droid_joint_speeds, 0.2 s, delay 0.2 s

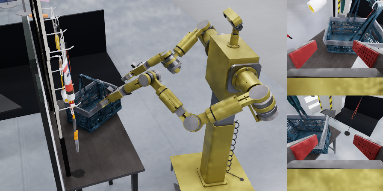R joints -35 112 -159 79 -8 -132 -85, 566 -207 209, 59 -49 -64, -65 -76 -1, 83. L joints -149 -97 136 -72 -29 68 -14, 730 41 214, 59 -49 -64, -64 -77 0, 83. Torso joints 188. Base. Camera 758 1562 1283, -14 -81 -56, -99 17 0

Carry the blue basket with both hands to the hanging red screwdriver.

[0.00, 0.00, 0.00, 0.00, 0.00, 0.00, 0.00, 0.00, 0.00, 0.00, 0.00, 0.00, 0.00, 0.00, 0.00, 0.00, 0.000, 0.045, 0.024, -0.03]
